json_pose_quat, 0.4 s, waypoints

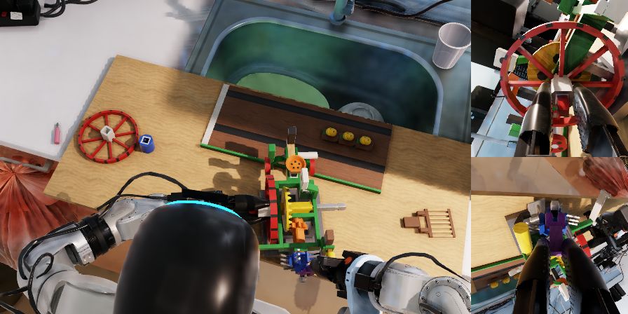R 141 -136 133, 33 49 -80, -19 87 46, 12. L 233 -41 88, 22 -98 0, -39 -9 -92, 18. Camera -90 -50 860, 47 8 -88, 16 -99 0
{"right": {"position": [0.141, -0.136, 0.133], "rotation": [0.187, -0.048, 0.949, 0.251], "gripper": 0.012}, "left": {"position": [0.233, -0.041, 0.088], "rotation": [0.069, 0.220, -0.673, 0.703], "gripper": 0.018}}

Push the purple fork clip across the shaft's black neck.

{"right": {"position": [0.140, -0.134, 0.127], "rotation": [0.183, -0.046, 0.948, 0.255], "gripper": 0.000}, "left": {"gripper": 0.000}}
